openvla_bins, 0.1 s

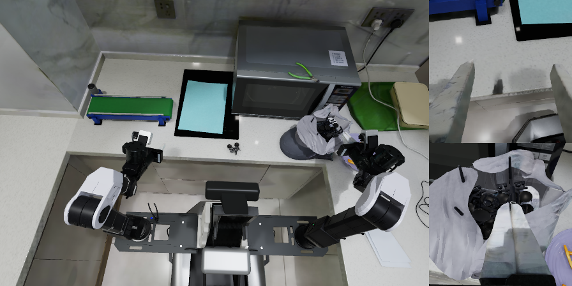R 491 -30 873, -12 -73 67, 99 -9 8, 4. L -234 5 921, 19 -51 84, 97 21 -9, 65. Camera 970, 2 -46 -89

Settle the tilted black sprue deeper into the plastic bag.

127 126 129 120 129 128 0 128 128 128 128 128 128 164
